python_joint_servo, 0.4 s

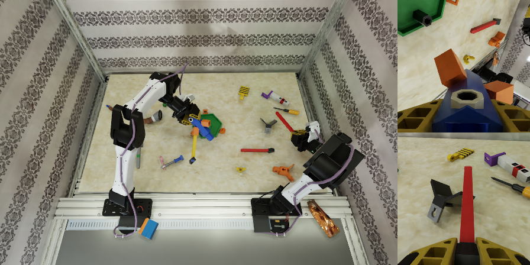R joints -49 94 37 -4 -64 -50, 304 -425 88, 81 45 -38, 42 -89 -15, 16. L joints -19 128 113 -81 54 -13, 336 26 165, -36 -73 -58, 8 -64 76, 38. Camera -173 -11 966, 49 2 -87, 0 -100 -2
right.servo_j([-0.855, 1.642, 0.637, -0.071, -1.123, -0.873])
right.gripper.move(0.016)
left.servo_j([-0.336, 2.232, 1.980, -1.421, 0.951, -0.230])
left.gripper.move(0.038)

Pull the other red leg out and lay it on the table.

right.servo_j([-0.965, 1.665, 0.479, 0.251, -1.070, -0.793])
right.gripper.move(0.000)
left.gripper.move(0.000)
